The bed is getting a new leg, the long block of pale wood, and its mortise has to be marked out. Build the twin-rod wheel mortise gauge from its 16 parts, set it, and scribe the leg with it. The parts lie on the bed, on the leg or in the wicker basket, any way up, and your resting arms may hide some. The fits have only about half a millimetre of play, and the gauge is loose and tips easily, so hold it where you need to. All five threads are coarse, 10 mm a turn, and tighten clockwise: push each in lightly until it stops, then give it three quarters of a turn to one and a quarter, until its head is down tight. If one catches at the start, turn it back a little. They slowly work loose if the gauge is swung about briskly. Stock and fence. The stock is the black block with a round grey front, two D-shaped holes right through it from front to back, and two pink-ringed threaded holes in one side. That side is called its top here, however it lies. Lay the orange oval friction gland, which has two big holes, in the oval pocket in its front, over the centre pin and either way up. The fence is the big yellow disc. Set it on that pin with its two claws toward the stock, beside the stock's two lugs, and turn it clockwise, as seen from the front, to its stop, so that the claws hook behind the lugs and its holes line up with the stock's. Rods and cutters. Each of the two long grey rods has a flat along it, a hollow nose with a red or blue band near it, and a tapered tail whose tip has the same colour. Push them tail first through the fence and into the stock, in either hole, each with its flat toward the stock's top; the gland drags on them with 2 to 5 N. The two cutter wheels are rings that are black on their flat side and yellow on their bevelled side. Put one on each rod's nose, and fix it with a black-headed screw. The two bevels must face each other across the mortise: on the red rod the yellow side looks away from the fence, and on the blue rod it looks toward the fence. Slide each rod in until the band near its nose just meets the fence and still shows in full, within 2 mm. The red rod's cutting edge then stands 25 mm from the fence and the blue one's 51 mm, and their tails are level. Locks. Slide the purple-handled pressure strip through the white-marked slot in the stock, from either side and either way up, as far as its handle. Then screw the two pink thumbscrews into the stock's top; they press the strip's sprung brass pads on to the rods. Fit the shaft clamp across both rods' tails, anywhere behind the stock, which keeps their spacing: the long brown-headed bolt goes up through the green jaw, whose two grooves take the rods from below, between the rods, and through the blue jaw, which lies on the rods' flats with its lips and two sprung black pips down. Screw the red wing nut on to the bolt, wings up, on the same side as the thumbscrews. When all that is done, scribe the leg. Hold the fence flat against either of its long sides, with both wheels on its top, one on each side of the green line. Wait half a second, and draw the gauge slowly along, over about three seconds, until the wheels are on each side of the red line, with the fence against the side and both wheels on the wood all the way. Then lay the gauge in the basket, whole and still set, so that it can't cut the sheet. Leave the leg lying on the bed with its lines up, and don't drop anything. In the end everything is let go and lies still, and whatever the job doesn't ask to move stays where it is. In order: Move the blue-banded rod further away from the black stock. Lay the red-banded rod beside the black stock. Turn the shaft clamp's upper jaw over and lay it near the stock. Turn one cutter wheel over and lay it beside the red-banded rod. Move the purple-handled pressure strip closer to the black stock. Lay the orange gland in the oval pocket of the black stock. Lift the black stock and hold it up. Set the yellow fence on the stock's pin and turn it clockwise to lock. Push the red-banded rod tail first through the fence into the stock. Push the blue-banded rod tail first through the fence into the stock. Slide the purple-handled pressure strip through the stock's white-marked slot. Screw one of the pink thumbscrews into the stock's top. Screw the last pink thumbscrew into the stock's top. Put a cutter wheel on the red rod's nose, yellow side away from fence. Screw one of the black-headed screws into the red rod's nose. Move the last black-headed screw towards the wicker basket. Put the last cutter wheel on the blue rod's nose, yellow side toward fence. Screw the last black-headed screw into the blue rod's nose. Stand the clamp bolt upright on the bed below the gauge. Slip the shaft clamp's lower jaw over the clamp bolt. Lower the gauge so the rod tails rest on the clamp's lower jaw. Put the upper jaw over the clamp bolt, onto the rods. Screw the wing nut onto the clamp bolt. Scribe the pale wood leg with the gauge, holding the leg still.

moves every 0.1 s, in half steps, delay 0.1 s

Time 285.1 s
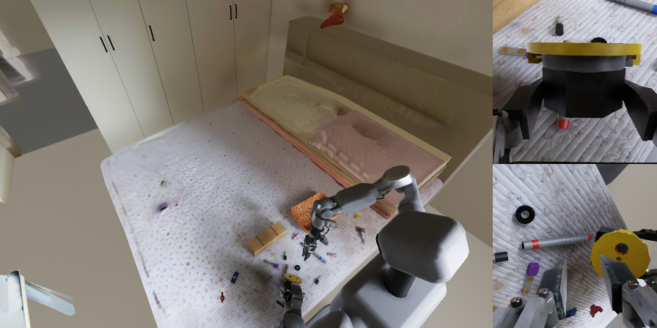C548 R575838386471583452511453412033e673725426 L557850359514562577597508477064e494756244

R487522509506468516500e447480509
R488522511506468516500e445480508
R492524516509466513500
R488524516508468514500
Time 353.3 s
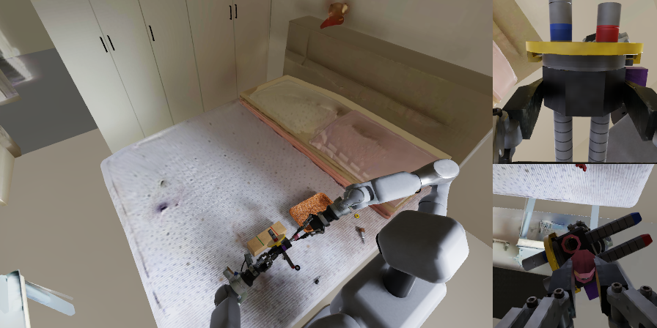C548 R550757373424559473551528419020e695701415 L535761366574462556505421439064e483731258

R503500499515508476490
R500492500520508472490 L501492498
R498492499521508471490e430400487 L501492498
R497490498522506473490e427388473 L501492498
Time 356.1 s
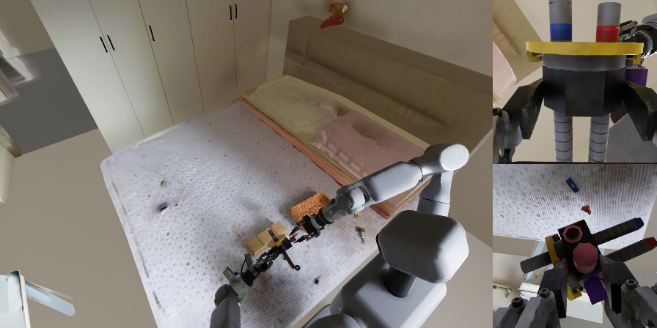C548 R546754370440580491552530420032e674665404 L535760366574461555505421438064e483731258

R507508500478492524500e560558521
R507510504481494523500
R506508502480494525500
R507508500480492525500
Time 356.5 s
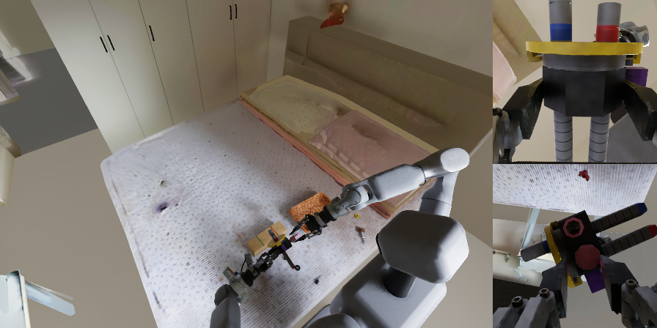C548 R546753370427564477552529420032e686678409 L535760366574461555505421438064e483731258

R506508502481494523500
R503510502481494523500
R504510500480492525500
R504512505478494524500e524568515
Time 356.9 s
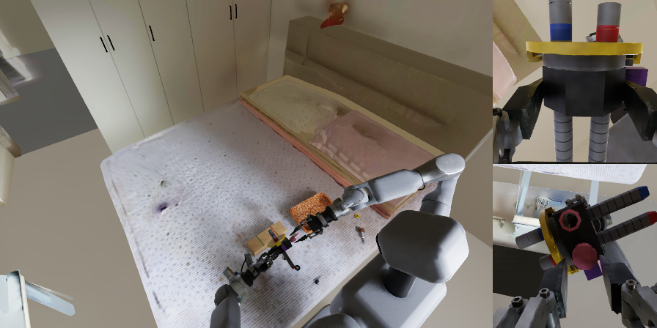C548 R546753369418545464551530420032e694691412 L535760366574461555505421438064e483731258

R505510508479494522500e515562514
R503510507526482530500
R500510507571474540500
R499502502584470543500
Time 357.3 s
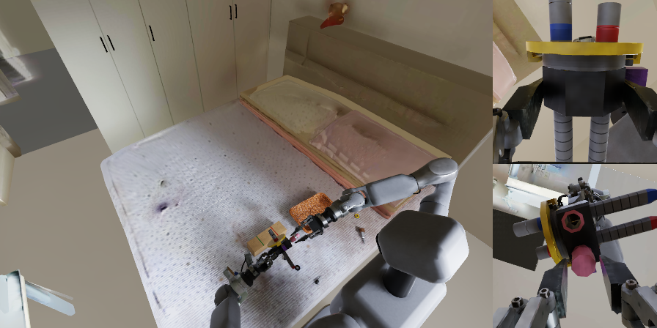C548 R547753370415530457552550431032e697700414 L535760366574461555505421438064e483731258

R501504503585470542500e508524503
R501502503546484524500e508524503
R498496503506500506500
R499502502500502500473
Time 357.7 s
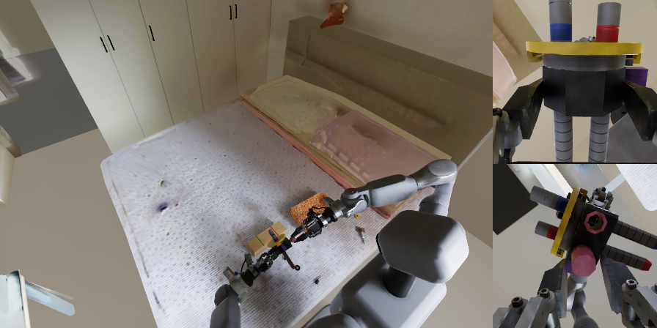C548 R547754370415530457545584470032e698703414 L535760366574461555505421438064e483731258

R499502502500500500473
R499502502500500500481
R501502503500500500486
R499502502500500500486
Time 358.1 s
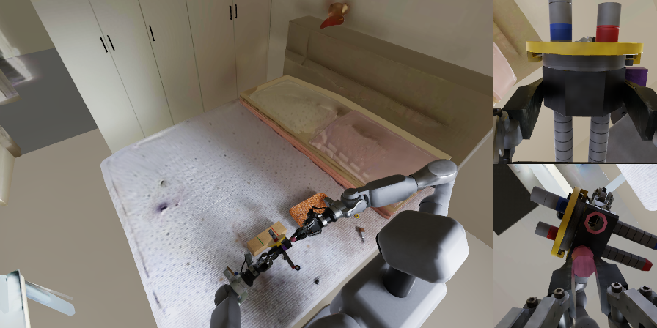C548 R547754370415530457544584469020e698703414 L535760366574461555505421438064e483731258

R499502502500500500486
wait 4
R497502501
R496502500
R497500498461514480490
R498500499420528459490
R499500497410530452490 L506498499
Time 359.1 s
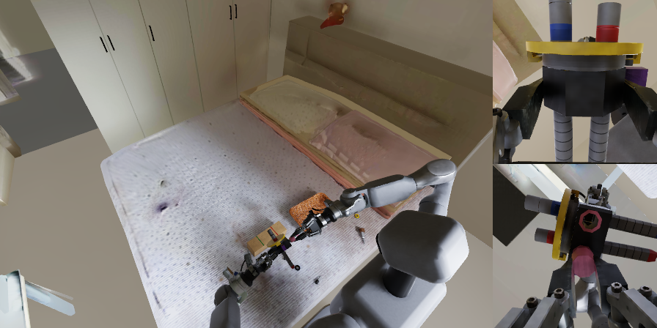C548 R546754370415529457550570448020e697703415 L535761367573461556505421439064e483731258

R499500497411530453490 L506498499
R498500499411530453490e504524505
R497500498411530453490e504532505
R497498498411530453490
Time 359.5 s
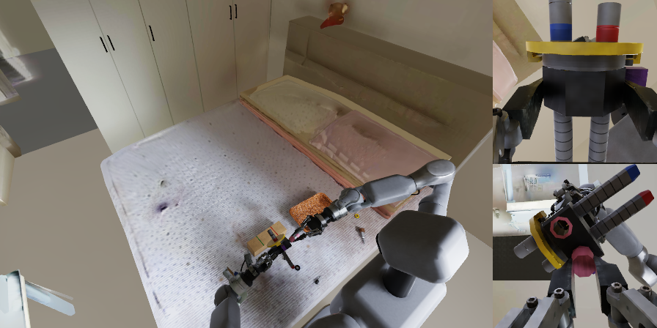C548 R546754370415530456546499411020e697704415 L535761366573461556505421439064e483731258

R498498499411530453490 L504498500
R497498501411530453490 L504498500
R497500501410530455490e502522504 L504498500
R497500501411532453490e503526502
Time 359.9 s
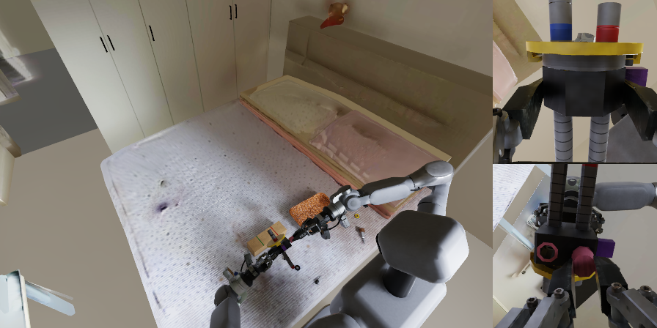C548 R546754370416530455517436425020e697706416 L535761366573461556505421439064e483731258

R497500501410532452490 L504500500
R497500501411530453490 L506498499
R497500501411530453490 L506498499
R497500501411532453490e502514501 L506500499
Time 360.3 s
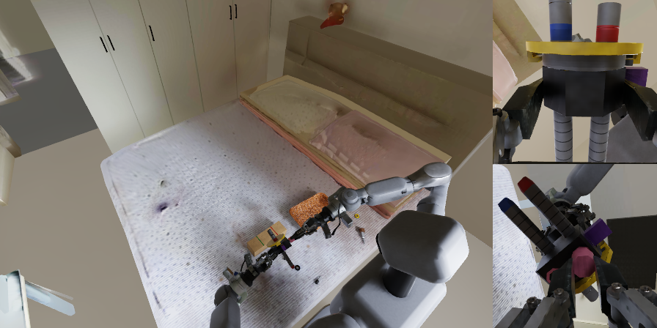C548 R546754370416529454470405496020e697709416 L535761367573461556505421439064e483731258

R497502501411532453490e504520500 L506500499
R499500502438522468490 L506498499
R499500502464512482490 L506498499
R499500502470512484490 L506498499
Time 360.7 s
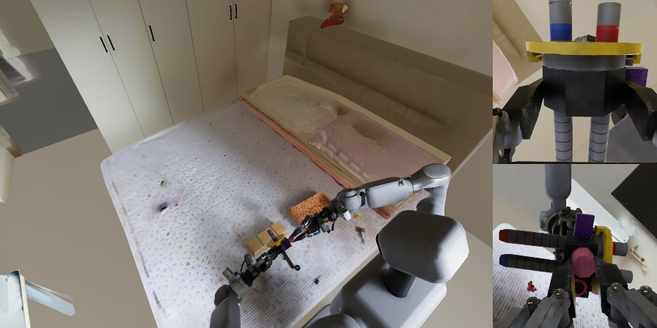C548 R545754369416528454449430550020e697711416 L535761367573461556505421439064e483731258

R499502502470512484490 L504498500
R499500502470512484490 L504498498
R499500502467512484490 L504498498
R499500502469510485490 L504498498
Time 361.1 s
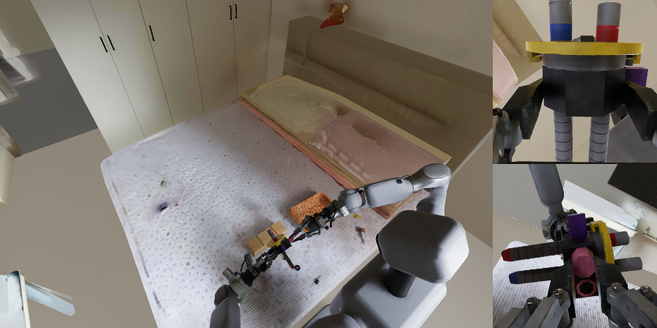C548 R545754369415528454447451569020e697712416 L535761367573461556505421439064e483731258

R499502502470510484490 L506498499
R499502502470512484490e504516500 L503498499
R499500502470512484490e506518499 L503498499
R499500502467512484490 L506498499
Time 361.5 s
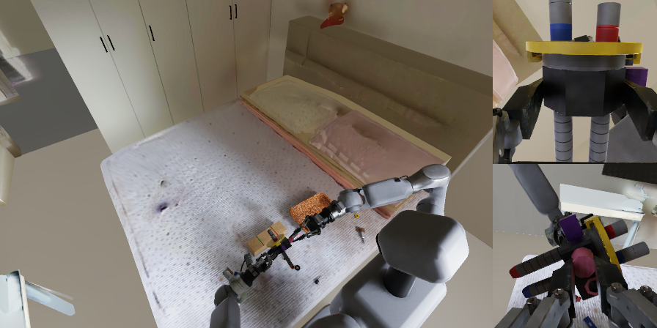C548 R545755369415528455448475582020e697713416 L535761367573462556506421439064e483731258

R499500502470512484490 L506498499
R500500500470512484490 L504498498
R500500500470510484490 L504498498
R500502500470510484490 L506498499
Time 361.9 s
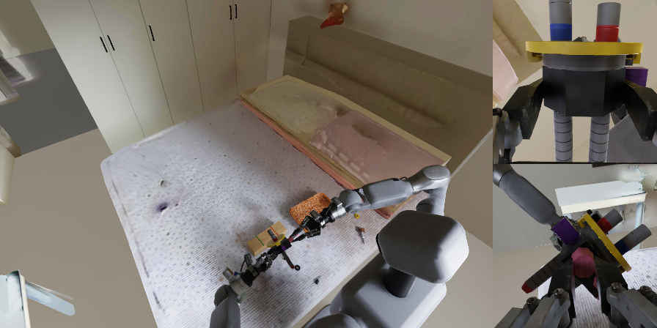C548 R545755369415527455454501589020e698714416 L535761367573462556506421439064e483731258

R499502502470512484490 L504498500
R499502502470512484490
R500502500469510485490e503514499 L503498499
R500502500469510485490e503516499 L503498499
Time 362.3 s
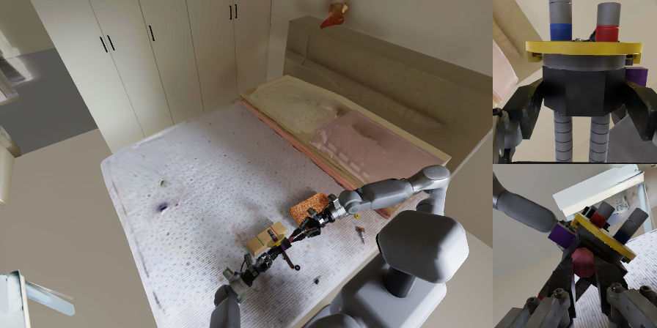C548 R545754369415527455462527589020e698714416 L535761367573462556506421439064e483731258

R500502500469512482490 L503498499
R500500500500500500490 L503498499
R500500500500500500490 L504498500
R499500502490504494490 L503498499
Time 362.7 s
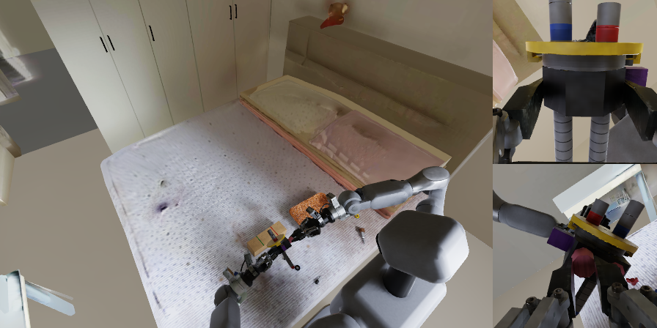C548 R545754369415527455468540586021e698716416 L535761367573462556505421439064e483731258

hold
hold
hold
R500502500500500500514
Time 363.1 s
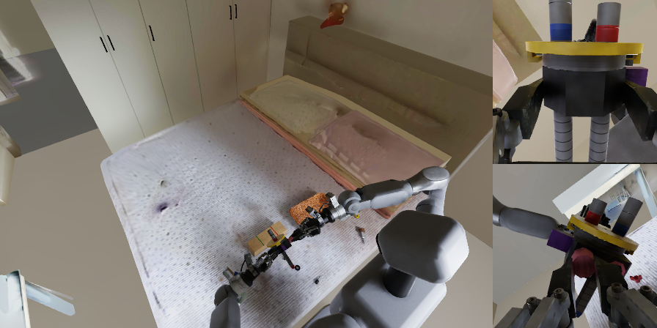C548 R545754369415527456469543585020e698716416 L535761367573461556505421439064e483731258

R500502500500500500512
R500500500500500500510
L496500502
L494500501
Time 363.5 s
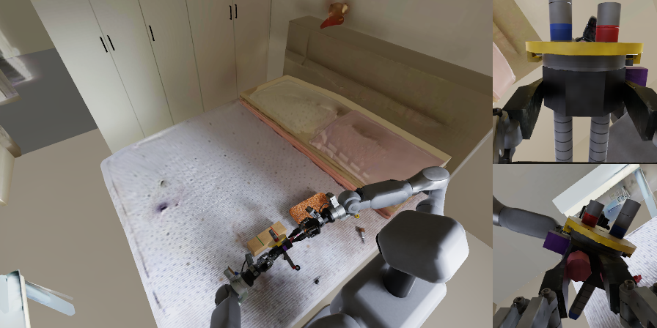C548 R545754369415527456469543585031e698716416 L536760366574461555504421438064e483731258

L494500501
L496500502
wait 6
R518494509
R536488518
R544494532
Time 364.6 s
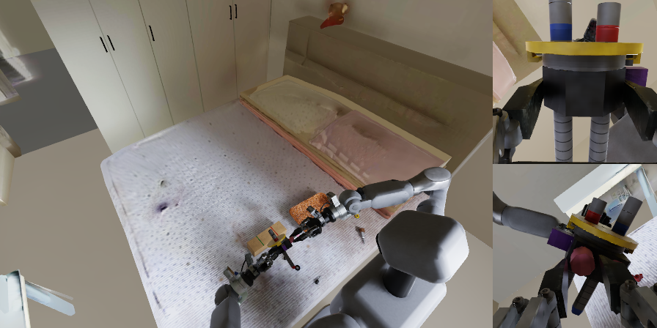C548 R547754370415527455469543585031e701717415 L536760366574461555505421438064e483731258

R544500535
R534526540504502493505
R523550545509500486505
R518550540507498488500
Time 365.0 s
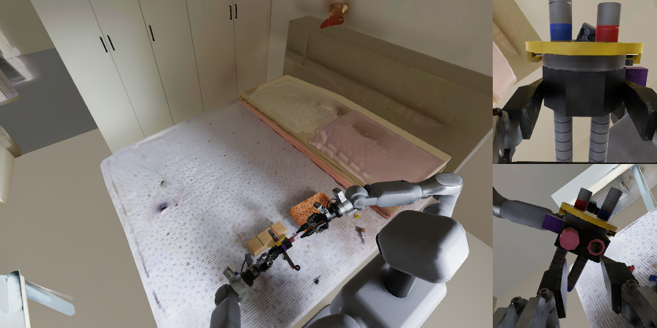C548 R555757376416531455469542586034e709718409 L536760366574461555505421438064e483731258

R514552542507498488500
R515560540509498486500
R514564542510498485500
R509542527504498490500
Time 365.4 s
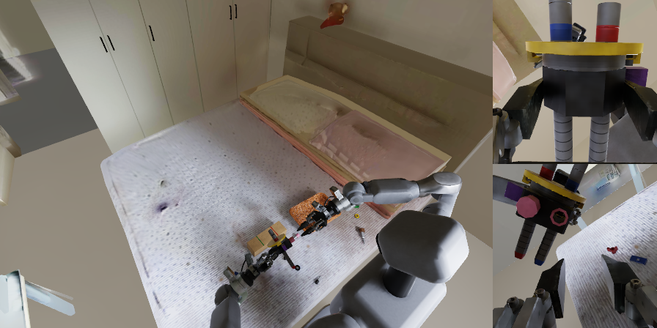C548 R558768384420541456471539588036e708718410 L536760366574461555505421438064e483731258

R509542527505498492500e490510508
R514558535509496486500e486510510
R513564539510496485500
R506540528506498490500
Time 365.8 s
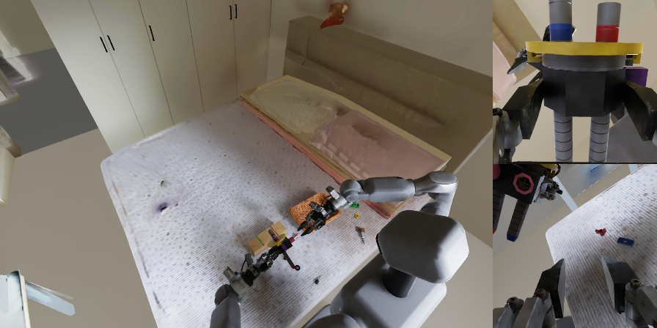C548 R561778390425550456471536589036e705719412 L536760366574461555505421438064e483731258

R510542525506496490500
R515556533510494488500
R515566540510496485500
R510544525506498490500
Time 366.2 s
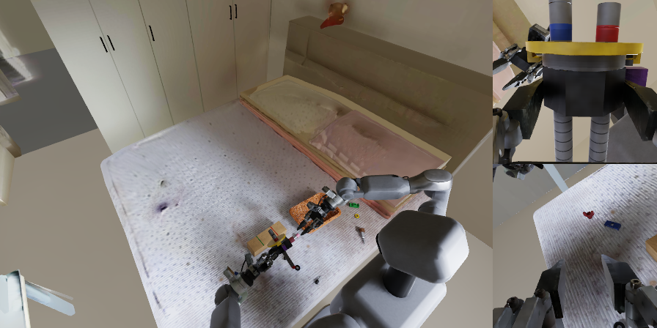C548 R563787396431558457471532590036e702718414 L536760366574461555505421438064e483731258

R510544525507496488500
R515556533511494486500
R515566540512494484500
R511544524506496490500
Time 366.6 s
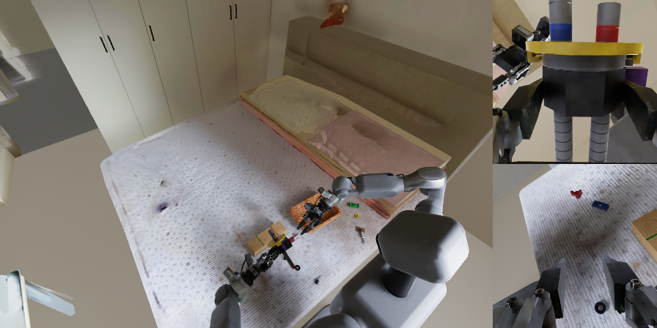C548 R565798402438567459470528591036e697718417 L536760366574461555505421438064e483731258

R511544524507496488500
R515556533511494486500
R516564538512492484500
R512544526509496489500e468484513
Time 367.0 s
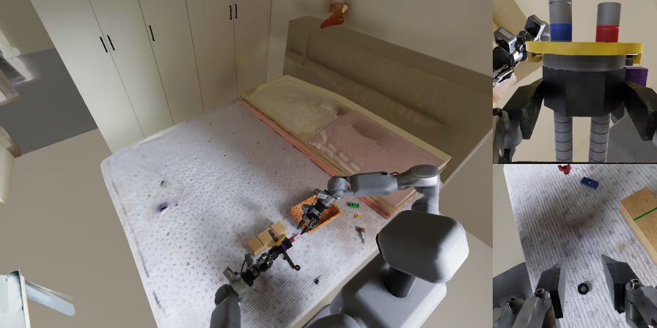C548 R568808408446575461468524592036e692717420 L536760366574461555505421438064e483731258

R510544525509496489500e466482512
R515554536514492485500
R517562541515490484500
R510540525509494489500
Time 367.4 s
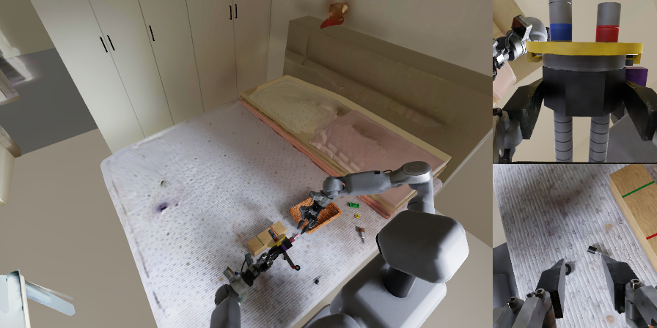C548 R571818414455583466465519592036e684715423 L536760366574461555505421438064e483731258

R511544524509494489500
R515558533514492485500
R517566537515490484500
R513542525509494489500
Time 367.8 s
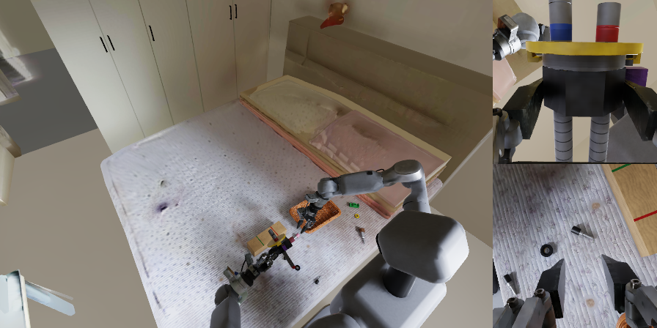C548 R573828420465589471461514591036e677715425 L536760366574461555505421438064e483731258

R513542525509494489500e459490509
R515556533514490485500e444490510
R517564541518488483500
R510538525511494490500
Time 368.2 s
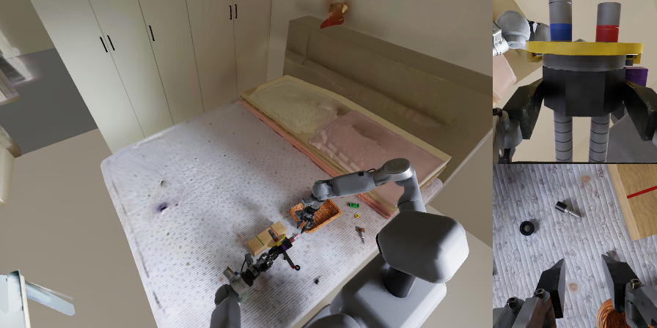C548 R575838426475594477457510590036e667714427 L536760366574461555505421438064e483731258

R512542522511494490500
R516556534516490486500
R518564535517490485500
R517562532517490485500e437506503
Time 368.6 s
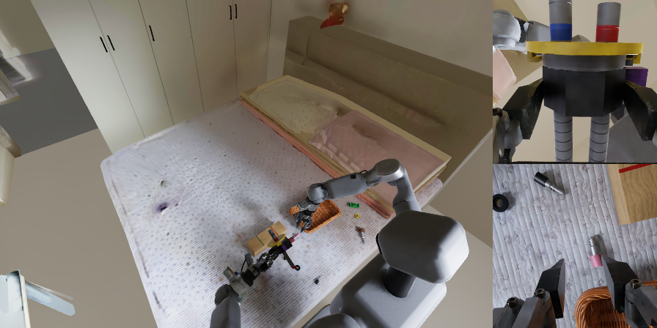C548 R578847432484598486452505587036e659715428 L536760366574461555505421438064e483731258

R516554527514490485500e438504501
R512544522513490487500
R508534521511492490500
R508526510506496494500
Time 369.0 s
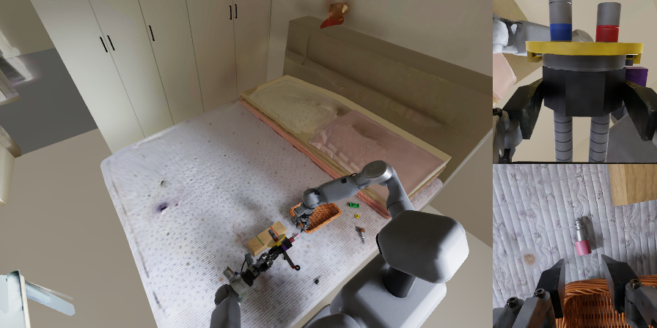C548 R580856437493600495446501584036e648717428 L536760366574461555505421438064e483731258

R507522507
R506522506e481502497
R502520504e478500498
R503516507
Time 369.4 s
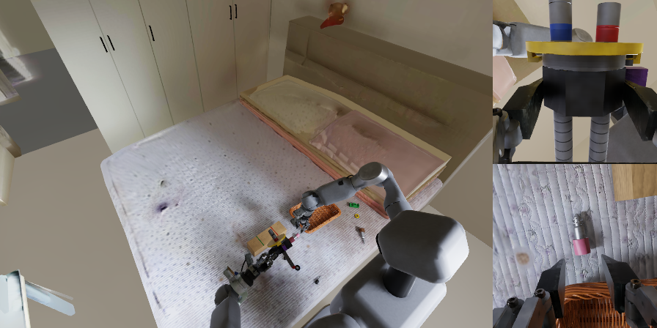C548 R580861438495600496445500584036e645718428 L536760366574461555505421438064e483731258

R503516507
R503518502
R503518502
R502512501
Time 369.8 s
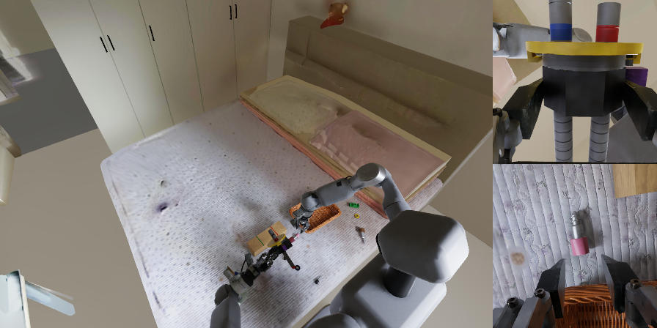C548 R581863439495600497445500583036e643719428 L536760366574461555505421438064e483731258

R502506501e489498498
Re491496499
R500500504
R500500504
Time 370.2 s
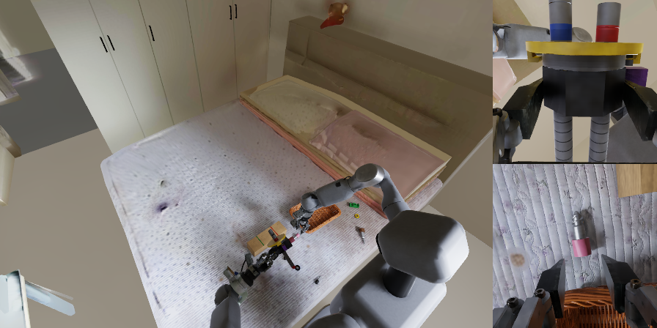C548 R581865439495600496445500583036e642719428 L536760366574461555505421438064e483731258

hold
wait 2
R500518500501498498500
R501534498501496498500
R502528494
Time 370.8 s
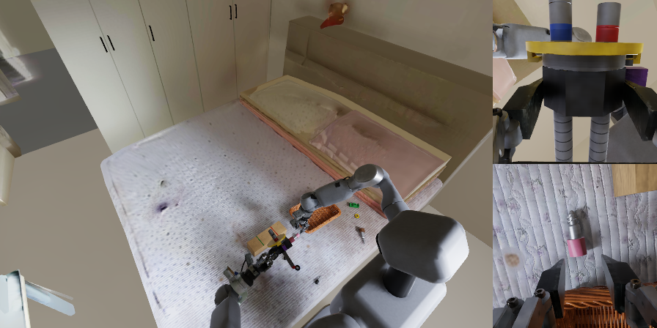C548 R580866440495600498444499583036e641720427 L536760366574461555505421438064e483731258

R506526494500498500500
R501526498500496500500
R504528493
R503522495
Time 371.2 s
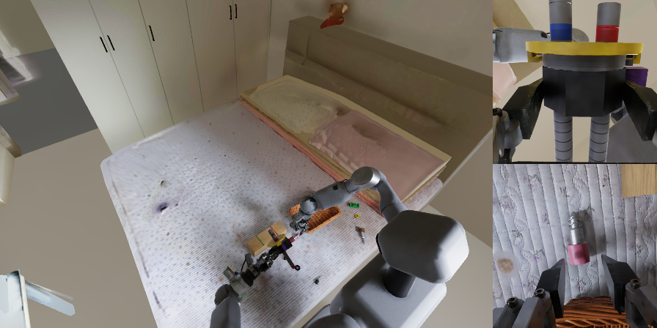C548 R581871439495600498442499582036e639724427 L536760366574461555505421438064e483731258

R502518497
R502518497
R502518497
R500518496
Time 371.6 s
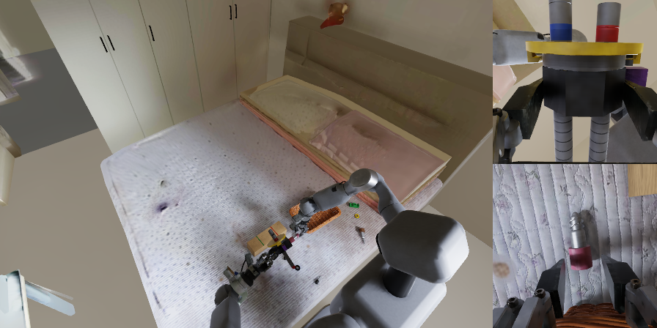C548 R581874439496600497442500582036e638726427 L536760366574461555505421438064e483731258

R499516497
R499510497500498500469
R499504497500498500469
R500502496500500500479
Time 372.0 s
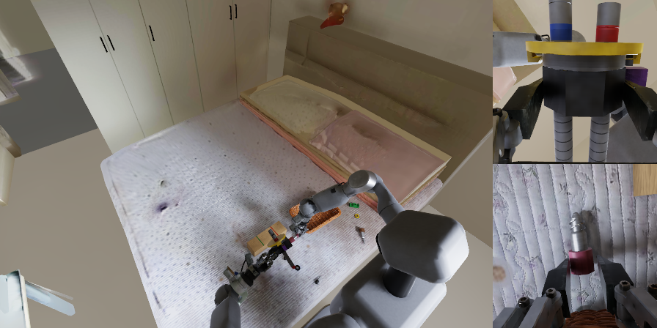C548 R581877439496600498442500581027e637728427 L536760366574461555505421438064e483731258

R500502496500500500486
R500502496498500499486
R502500497498500499486
hold
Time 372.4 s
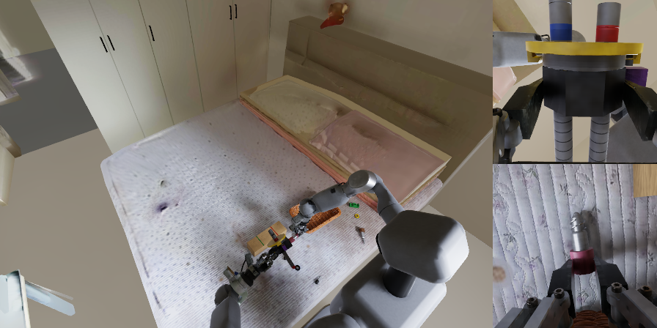C548 R581877439496600498442500581020e637728427 L536760366574461555505421438064e483731258

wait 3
R501482498
R501464498
R500452500
R500450496
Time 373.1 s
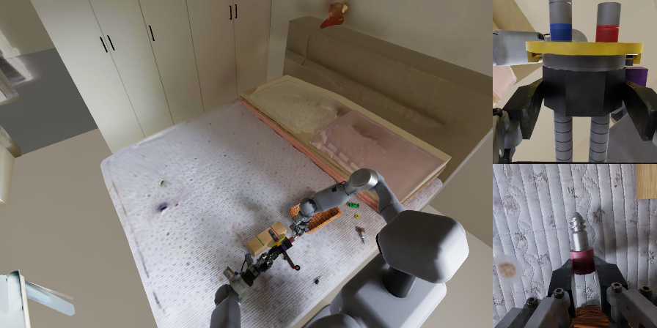C548 R581873438496600497442500581020e638725427 L536760366574461555505421438064e483731258

R511468467501500503490
R518484445501500506490
R519494448
R524496451497502501490
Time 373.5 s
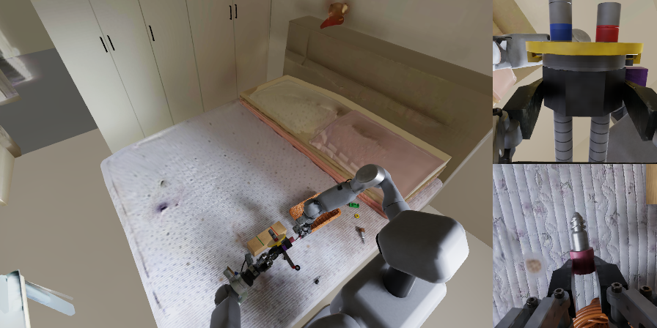C548 R584868431494600497442499581020e644720428 L536760366574461555505421438064e483731258

R531496451
R534498446500504500490
R537502450500506500490e510488499
R538506458501506498490e503486499
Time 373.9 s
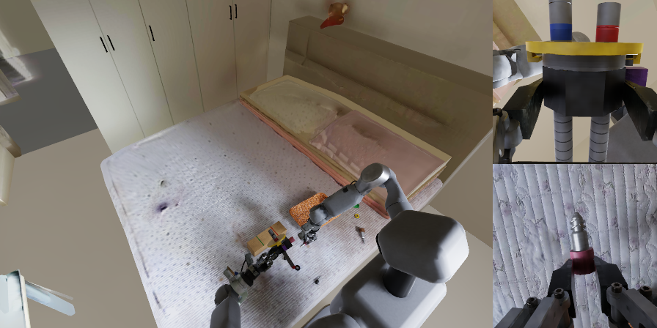C548 R590868420494600497444499583020e649720428 L536760366574461555505421438064e483731258

R536506469
R523502479
R513512491
R508520498e471498498
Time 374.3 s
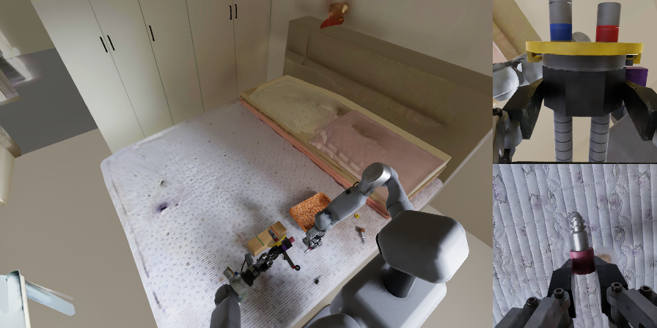C548 R595869414495600498445499584020e649719428 L536760366574461555505421438064e483731258

R508522498e463496498
R507516504
R503514507
R501512503
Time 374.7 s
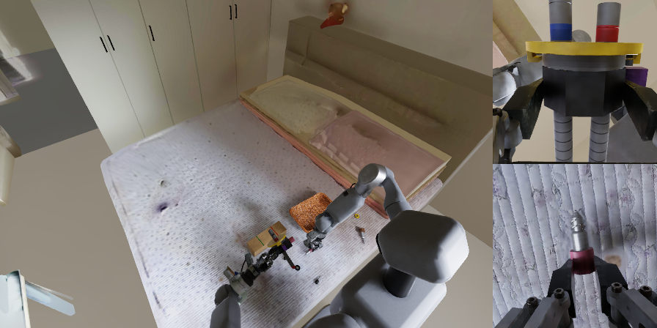C548 R596873413495600498446499584020e645719428 L536760366574461555505421438064e483731258

R501512503e476498497
R500514504e470498495
R501512510
R499504509
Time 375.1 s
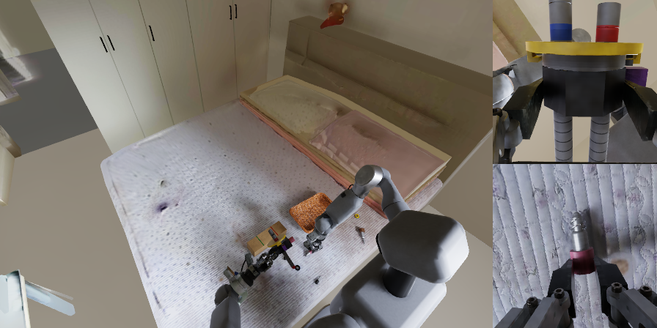C548 R597876412495600497446499584020e642720428 L536760366574461555505421438064e483731258

R500502504
hold
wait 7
R500500500498502499514
R500500500498502499512
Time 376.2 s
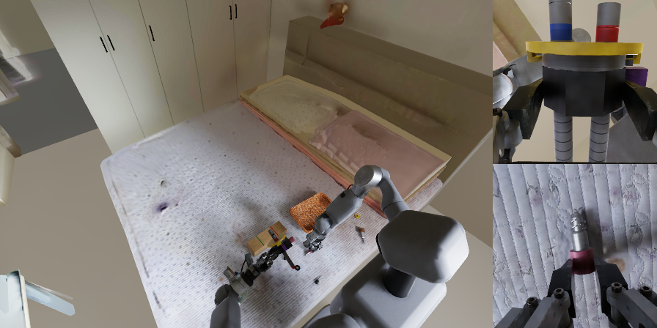C548 R597876413495600498446499584021e641720427 L536760366574461555505421438064e483731258

R499500502500500500509
hold
hold
hold
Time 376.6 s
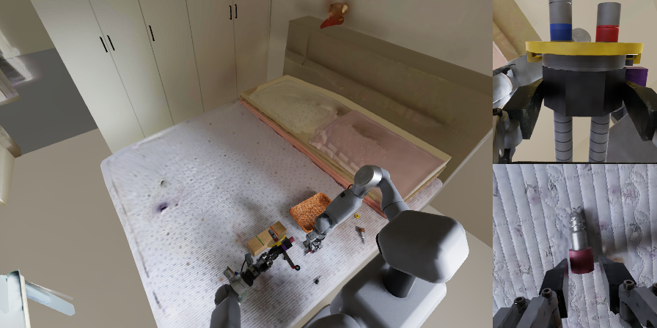C548 R597876414495600498446499584030e641719427 L536760366574461555505421438064e483731258

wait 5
R500478500
R502458501
R503446507
R507448507
R511464509491500514506e543462499
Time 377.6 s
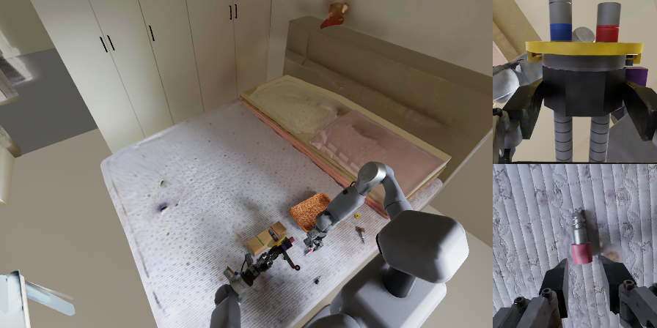C548 R597869413495600497446500584030e645714427 L536760366574461555505421438064e483731258

R514480511483500527506e577480501
R529496521482504529500
R528502523481504530500
R528504523481504530500
